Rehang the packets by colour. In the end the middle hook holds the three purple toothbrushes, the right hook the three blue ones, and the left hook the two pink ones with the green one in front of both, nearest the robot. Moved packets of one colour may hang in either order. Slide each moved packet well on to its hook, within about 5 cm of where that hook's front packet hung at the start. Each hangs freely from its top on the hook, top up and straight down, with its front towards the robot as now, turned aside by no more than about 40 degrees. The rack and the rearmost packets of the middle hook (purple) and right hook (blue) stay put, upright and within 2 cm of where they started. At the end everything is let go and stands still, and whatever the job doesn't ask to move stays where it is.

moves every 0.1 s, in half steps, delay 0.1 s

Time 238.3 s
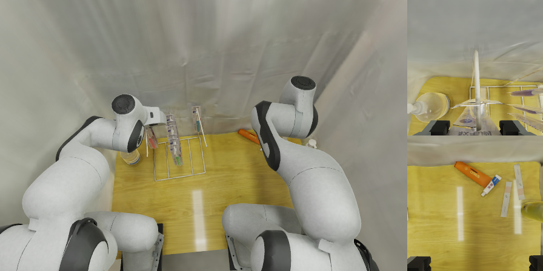C562 R572699359501600498600500507078e547619245 L437709374495595529599501514041e429615251

L504500498
L504500496
L504500496
L504500496
L504500496
L502500496
hold
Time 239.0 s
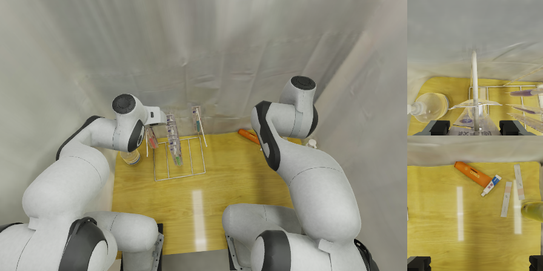C562 R572699359501600498600500507078e547619245 L438709374496595529599500514041e428615251

hold
hold
hold
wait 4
L500500496498498500533
L500500496498500500533
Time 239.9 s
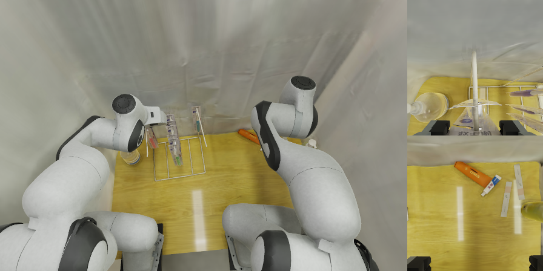C562 R572699359501600498600500507078e547619245 L438709374495596529599500515051e428615251

L501482510496500498523
L502464526492500499500
L501436518486500497500
L503414508480502495500
L519418483480502493500
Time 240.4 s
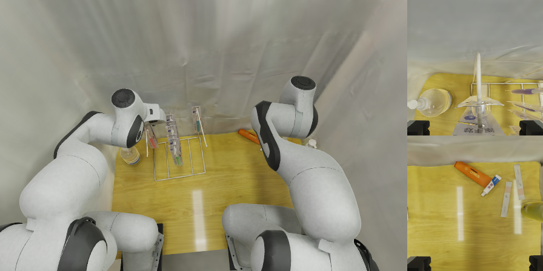C562 R572699359501600498600500507078e547619245 L436704374494597522599503516074e428615250

L537426457481504491500
L560452440485506491500
L578474433487506491500
L570486445491504493500
L577494447493502492500
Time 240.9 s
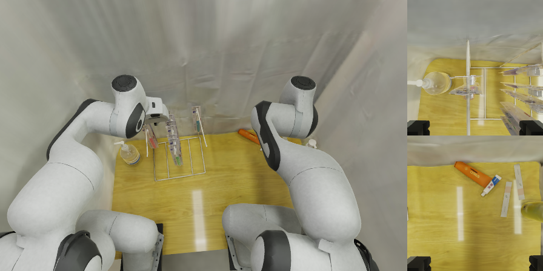C562 R572699359501600498600500507078e547619245 L444696366496599510599503515074e426616246

L581498448491502493500
L588498444491500493500
L569496455494500494500
L571496453496500494500
L573496449493500492500
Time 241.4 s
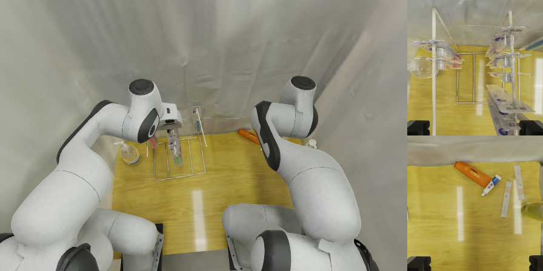C562 R572699359501600498600500507078e547619245 L457697358496600505599503515074e425617244

L569498451493500492500
L561504452493502492500
L549510453496502494500
L537524459496500494500
L528532464498500494500
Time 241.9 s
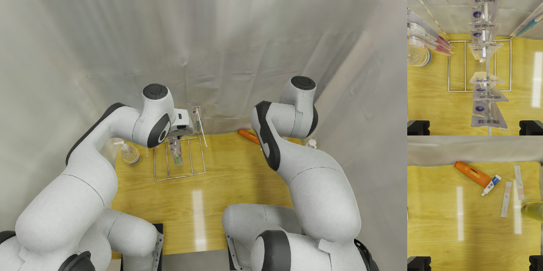C562 R572699359501600498600500507078e547619245 L466699352497600500599503514074e425618243

L520526473500500494500
L517526485503500492500
L518524493505500492500
L518524497505500492500
L518522497504500494500
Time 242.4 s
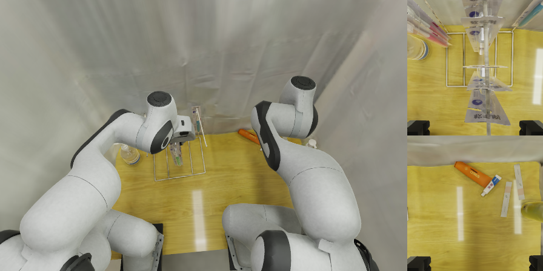C562 R572699359501600498600500507078e547619245 L467704349497600498599503514074e425618243

L518520501504500494500
L520518503504500494500
L520516505504500494500
L520516505502500494500
L521516509502500494500
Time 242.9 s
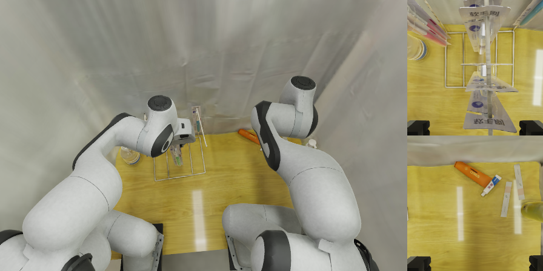C562 R572699359501600498600500507078e547619245 L467707348497600499599503514074e425618243

L523516510502500494500
L523514510502500494500
L523512510502500494500
L521510509500500494500
L521508509500500494500
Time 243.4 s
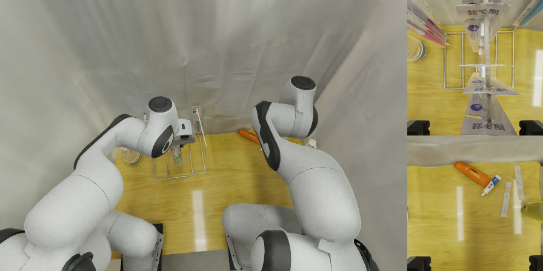C562 R572699359501600498600500507078e547619245 L467708349497600500599503514074e425617244

L520508507500500494500
L520506507500500494500
L517506507
L511504507
L504500506
